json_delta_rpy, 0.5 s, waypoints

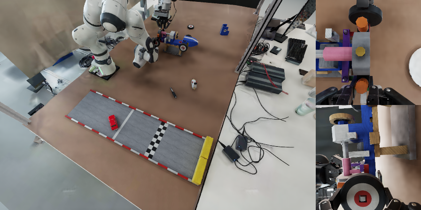R 241 -91 109, -4 100 -1, -4 -1 -100, 76. L 228 48 142, 2 -26 -97, -100 -10 1, 23. Camera 846 -1128 869, -28 48 -83, 87 49 -2

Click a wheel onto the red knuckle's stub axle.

{"right": {"position": {"x": -3.0, "y": 4.8, "z": 5.5}, "rotation": {"roll": 5.1, "pitch": -6.5, "yaw": -1.0}, "grip": 0.41}, "left": {"position": {"x": -0.6, "y": -14.2, "z": 5.7}, "rotation": {"roll": -1.4, "pitch": -0.4, "yaw": -0.4}, "grip": 0.00}}
